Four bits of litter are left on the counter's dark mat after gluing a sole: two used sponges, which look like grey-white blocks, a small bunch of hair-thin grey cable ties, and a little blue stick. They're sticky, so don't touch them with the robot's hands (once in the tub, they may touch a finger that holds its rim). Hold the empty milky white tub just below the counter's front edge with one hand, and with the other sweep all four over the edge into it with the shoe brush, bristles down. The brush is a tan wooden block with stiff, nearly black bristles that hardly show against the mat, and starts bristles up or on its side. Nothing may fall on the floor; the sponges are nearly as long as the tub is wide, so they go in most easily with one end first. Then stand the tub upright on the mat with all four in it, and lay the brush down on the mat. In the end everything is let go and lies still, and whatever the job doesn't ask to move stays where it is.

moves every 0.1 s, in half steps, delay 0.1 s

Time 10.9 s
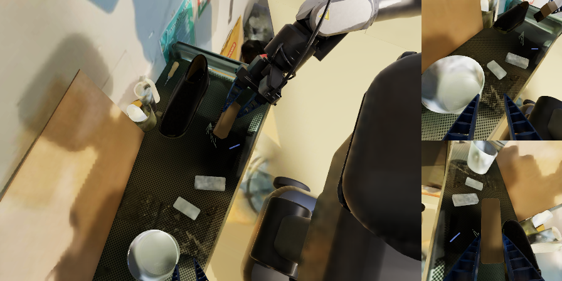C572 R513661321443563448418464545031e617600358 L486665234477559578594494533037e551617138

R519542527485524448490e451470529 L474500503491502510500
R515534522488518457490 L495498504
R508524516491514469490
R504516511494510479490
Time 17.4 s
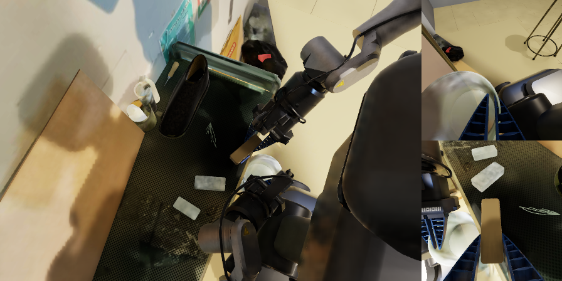C572 R529685306451575456432498573031e616598360 L551703286556562556571499430008e524653184

R542506465499484496490
R517488489499494496490
R498470505
R464456535500514500490
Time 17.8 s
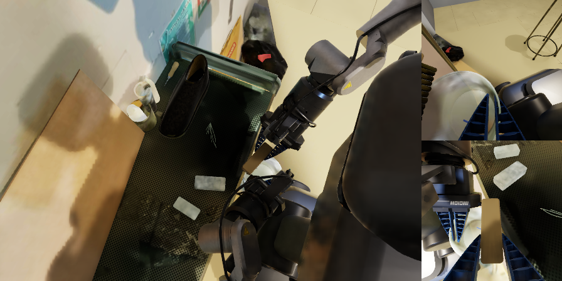C572 R535684301456576452426500567031e614594361 L551703286556562556571499430008e524653184

R442452556501526502490
R429466573503530501490e498496501
R423478580501532502490e503528497
R413486588501536502490
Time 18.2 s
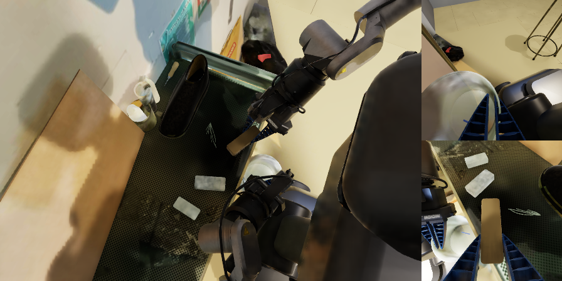C572 R522676315448576462442501582031e612591363 L551703286556561556571499430008e524653184

R413490588501536504490
R422496576502530506490
R435506565501526502490
R460530530501516502490
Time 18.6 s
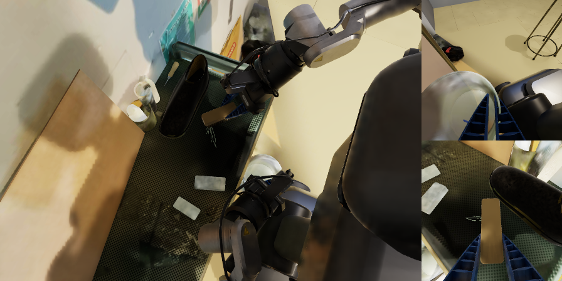C572 R507677332440576476463501593031e611602362 L551703286556561556571499430008e524653184

R484548502
R500548489
R498534494
R496514484498494501490
